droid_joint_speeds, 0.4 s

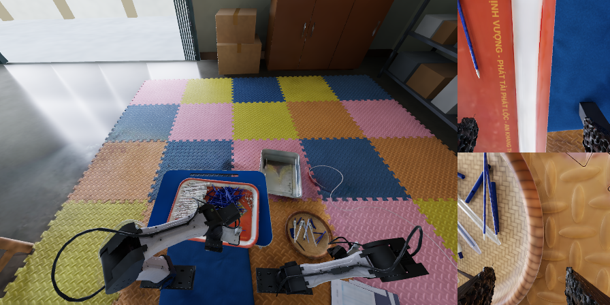R joints -80 141 63 -16 -26 -30, 126 -538 -164, 42 12 -90, -70 -59 -40, 52. L joints -55 84 52 -57 0 40, 136 38 61, 1 -1 -100, -100 10 -1, 76. Camera -51 -34 862, 63 4 -77, 3 -100 -2

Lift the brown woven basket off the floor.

[0.00, 0.01, 0.00, 0.00, 0.00, 0.00, 0.45, 0.01, 0.00, 0.00, 0.00, 0.00, 0.01, 0.20]
